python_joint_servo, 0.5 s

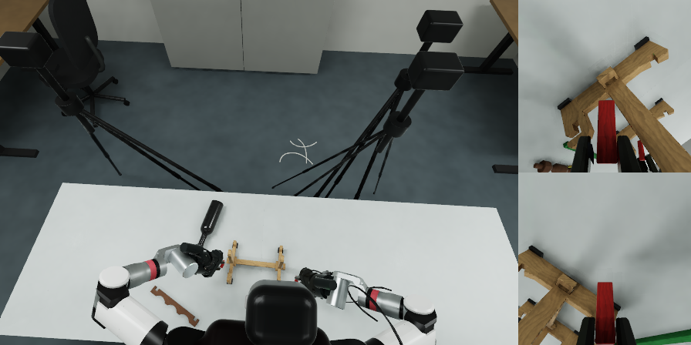R joints -53 -74 73 -118 -45 32 50, 280 -147 88, 28 27 -92, -84 -39 -37, 17. L joints -72 83 -86 -109 92 24 -2, 320 208 125, 30 -31 -90, 78 -46 42, 17. Camera 72 29 1395, 50 2 -87, 7 -100 1
right.servo_j([-0.924, -1.286, 1.266, -2.063, -0.787, 0.558, 0.865])
right.gripper.move(0.017)
left.servo_j([-1.256, 1.456, -1.499, -1.901, 1.607, 0.423, -0.030])
left.gripper.move(0.017)

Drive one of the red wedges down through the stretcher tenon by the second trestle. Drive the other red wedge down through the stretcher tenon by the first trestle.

right.servo_j([-1.071, -1.204, 1.291, -1.783, -1.571, 0.402, 0.620])
right.gripper.move(0.000)
left.servo_j([-1.129, 1.272, -1.305, -1.453, 2.286, 0.673, 0.259])
left.gripper.move(0.000)
